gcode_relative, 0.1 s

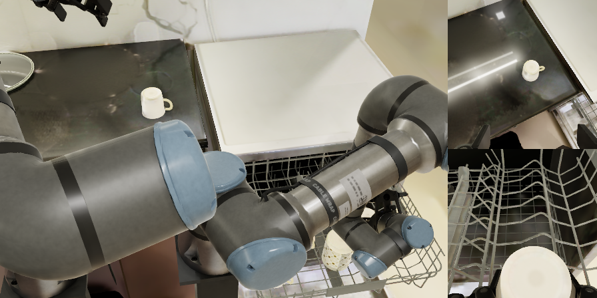R 243 -659 -303, 71 0 -70, 0 -100 0, 64. L 304 42 374, 43 -21 -88, -42 -91 1, 88. Camera -593 -97 805, 74 -11 -67, -15 -99 0

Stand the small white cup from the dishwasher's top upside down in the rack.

T1 G91 G1 X-3.3 Y0.5 Z7.4 A0.1 B0.0 C0.2 S87.6
T2 G91 G1 X0.0 Y0.0 Z0.0 A0.0 B0.0 C0.0 S87.6
